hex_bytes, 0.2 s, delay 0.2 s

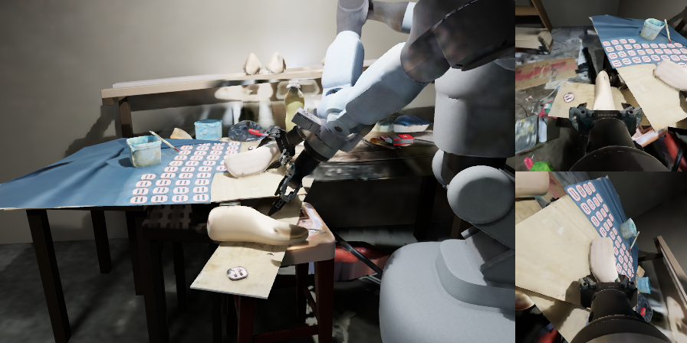R 17 428 1239, -69 62 38, -35 -74 58, 79. L 35 430 896, -54 83 15, 18 -5 98, 103. Camera 463, 0 36 93, 100 0 0

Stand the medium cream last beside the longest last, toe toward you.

8B087573C94079A911A2B800800800800800800000
